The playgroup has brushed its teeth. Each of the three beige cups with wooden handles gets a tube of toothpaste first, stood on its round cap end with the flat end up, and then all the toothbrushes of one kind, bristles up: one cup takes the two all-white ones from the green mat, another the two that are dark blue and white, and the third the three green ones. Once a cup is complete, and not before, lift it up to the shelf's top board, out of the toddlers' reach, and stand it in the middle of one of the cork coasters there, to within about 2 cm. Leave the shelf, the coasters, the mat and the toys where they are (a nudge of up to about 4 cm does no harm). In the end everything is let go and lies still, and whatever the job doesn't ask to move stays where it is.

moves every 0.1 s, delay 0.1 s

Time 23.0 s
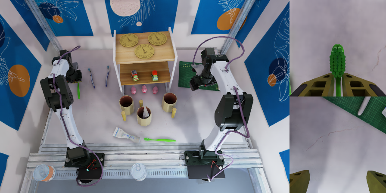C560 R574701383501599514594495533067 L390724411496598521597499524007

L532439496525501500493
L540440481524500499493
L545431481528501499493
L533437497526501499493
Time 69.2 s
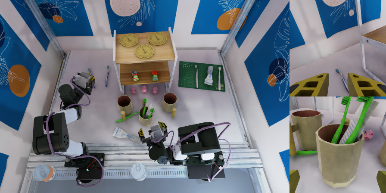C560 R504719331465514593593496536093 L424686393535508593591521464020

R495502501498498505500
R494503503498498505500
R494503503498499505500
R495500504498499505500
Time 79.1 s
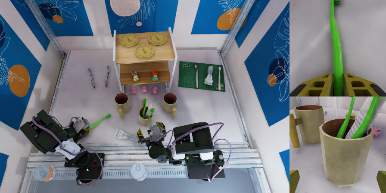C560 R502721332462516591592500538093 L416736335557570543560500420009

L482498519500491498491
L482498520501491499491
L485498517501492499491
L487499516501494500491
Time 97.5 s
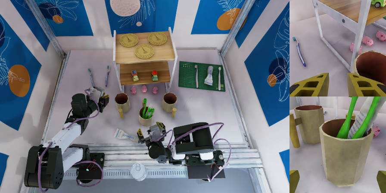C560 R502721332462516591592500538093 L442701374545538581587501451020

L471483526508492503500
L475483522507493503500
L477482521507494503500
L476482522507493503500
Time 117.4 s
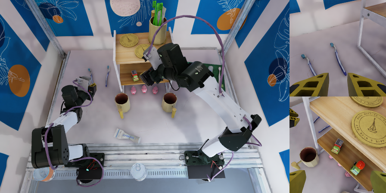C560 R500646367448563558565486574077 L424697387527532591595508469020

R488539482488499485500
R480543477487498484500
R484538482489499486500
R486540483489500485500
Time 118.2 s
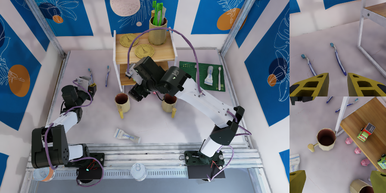C560 R488661354456579542556487582077 L424697387527532591595508469020

R490541482490500485500
R485545478490499484500
R489539482491499486500
R490541483491500485500
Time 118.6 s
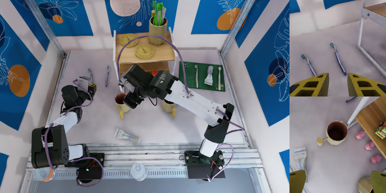C560 R482669349460585536551488585077 L424697387527532591595508469020

R491541482491500485500
R487547478490499484500
R492541481491499485500
R493543481491499485500
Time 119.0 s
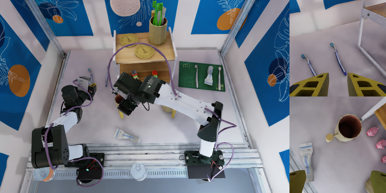C560 R477678344466589530548489587077 L424697387527532591595508469020

R493543480491499485500
R489548476489498484500
R493542479490499485500
R495545479490499485500
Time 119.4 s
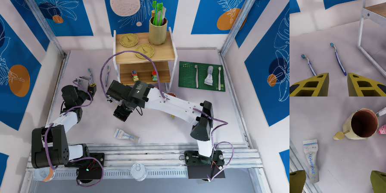C560 R471686340471593525545490589077 L424697387527532591595508469020

R496545477489498485500
R492550474489497484500
R495544478490498485500
R498547478489498484500
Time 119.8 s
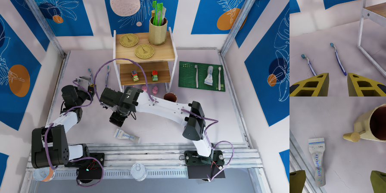C560 R466696335476595519542492591077 L424697387527532591595508469020

R498547479489498484500
R496551478489497483500
R501546478490498484500
R505545479490498483500
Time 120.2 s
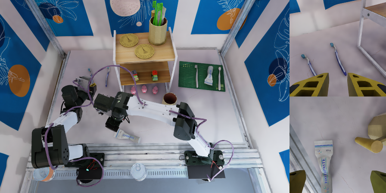C560 R461705332481597513538495592077 L424697387527532591595508469020

R507539482491498484500
R506538484491498485500
R509539484491498485500
R512536483492498485500
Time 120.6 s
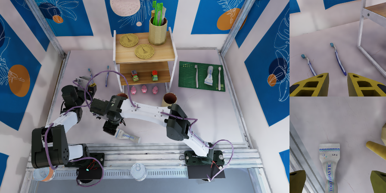C560 R458712331484598509537498593077 L424697387527532591595508469020

R513532484492498485500
R512529486493498486500
R512528486493498486500
R514529486493498485500
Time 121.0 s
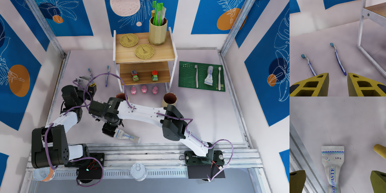C560 R457715330486599507536499593077 L424697387527532591595508469020

R515530486493497485500
R516530486493497485500
R518527486494497485500
R518524487494497486500
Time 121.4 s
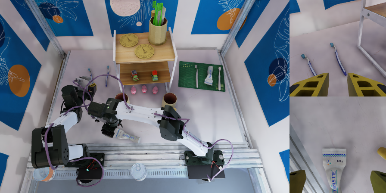C560 R456717329487599505536500593077 L424697387527532591595508469020

R518522487495498487500
R518521487495498487500
R518521488495498487500
R518521488495498487500
R517519489495498488500
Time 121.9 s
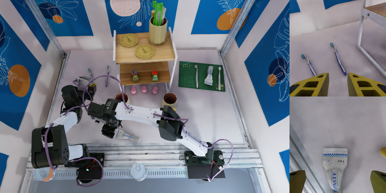C560 R457720328490599504535500593077 L424697387527532591595508469020

R515513491496498490500
R512504495498499493500
R508499498499499496500
R505498499
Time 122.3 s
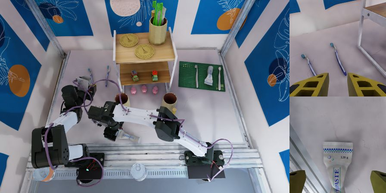C560 R460723326498600500534500594077 L424697387527532591595508469020

R503500500
hold
hold
hold
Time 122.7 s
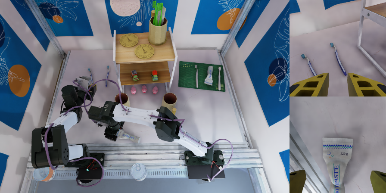C560 R461723326499600500534500594077 L424697387527532591595508469020

hold
R499515500499501499500
R500530500499502497500
R500533500499502497500
R500536500498502496500
R498533500499502498500
R496527501499503499500
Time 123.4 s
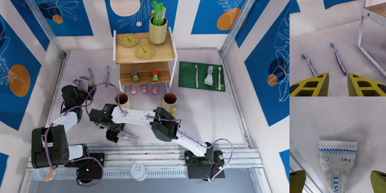C560 R462732325506600498534500594077 L424697387527532591595508469020

R496524501
R496521501
R496520502500503501500
R496518502500503501493
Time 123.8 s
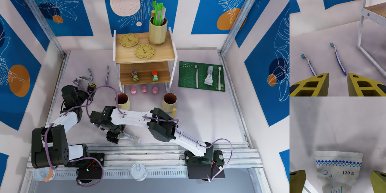C560 R462736325506600498534500594077 L424697387527532591595508469020

R497517501500503501493
R498514501500503501490
R498511501500503501493
R498510501
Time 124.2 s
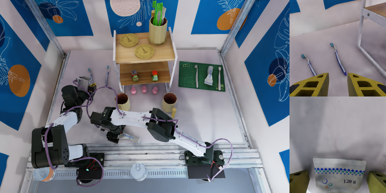C560 R461738325506600497534500594064 L424697387527532591595508469020

R499510502
R499510502
R499509502
R499510502500503501479
R499509501500503501479
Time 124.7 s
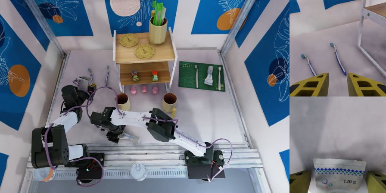C560 R461738325506600497534500594054 L424697387527532591595508469020

R499510501500503500489
R501509501500502500493
R501509501500502500493
R501509501500502500493
R503495501
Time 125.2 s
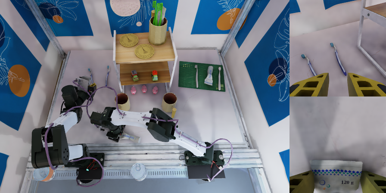C560 R461738325505600498534500594051 L424697387527532591595508469020

R504481500
R502468502504502507490
R501455504507501514490
R499442508510500521490
R487429513514499528490
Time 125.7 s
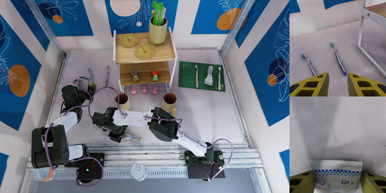C560 R466736324504600498534501594051 L424697387527532591595508469020

R477423520517499533490
R476425524518499534490
R477430527518498532490
R478431530518498531490
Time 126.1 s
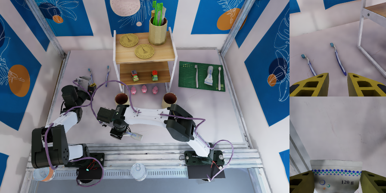C560 R463720326479597509534499594051 L424697387527532591595508469020

R476429533518497532490
R477425536519498533490
R481436531516499527490
R481432531516499527490
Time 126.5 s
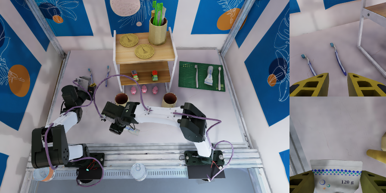C560 R460709333458589517532497595051 L424697387527532591595508469020

R481429532517499529490
R484423535518499532490
R486430529516499527490
R484424529516498529490
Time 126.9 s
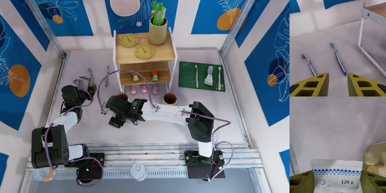C560 R458701340444579525532493594051 L424697387527532591595508469020

R485421529517498531490
R489431522515498527490
R491424525516498530490
R490430518514498526490
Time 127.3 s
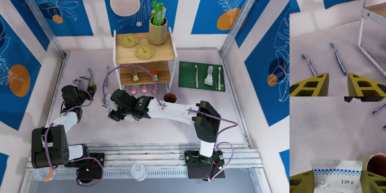C560 R456693345434568530533490594051 L424697387527532591595508469020

R492424521515497529490
R493430517514498525490
R496423520516498528490
R495429515514498525490
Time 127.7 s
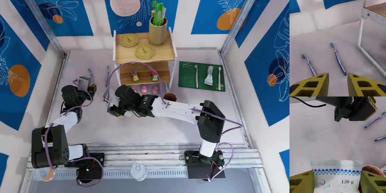C560 R455688350426558533533489594051 L424697387527532591595508469020

R498423518516497529490
R499429514514498526490
R502423518517498529490
R500427513515498526490
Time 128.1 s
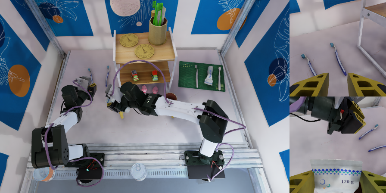C560 R456684354419547535534489593051 L424697387527532591595508469020

R503423516517498530490
R503428511516498526490
R507425514518498530490
R505427510517498527490
